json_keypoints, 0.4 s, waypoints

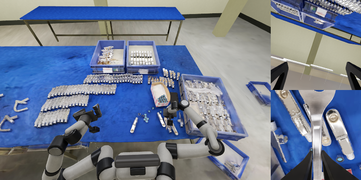R 360 -300 107, -1 -15 -99, 22 96 -15, 15. L 281 254 428, 93 1 -38, -14 94 -32, 89. Camera -69 18 1013, 63 -3 -77, -4 -100 2
{"right": {"points": [361.3, -281.2, 225.5, 356.7, -316.5, 109.6, 364.2, -282.9, 104.3]}, "left": {"points": [169.7, 253.0, 473.1, 273.1, 305.4, 410.5, 288.4, 203.0, 445.2]}}

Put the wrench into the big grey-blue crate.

{"right": {"points": [416.7, -382.1, 284.6, 425.2, -429.8, 174.3, 430.7, -411.4, 168.6]}}
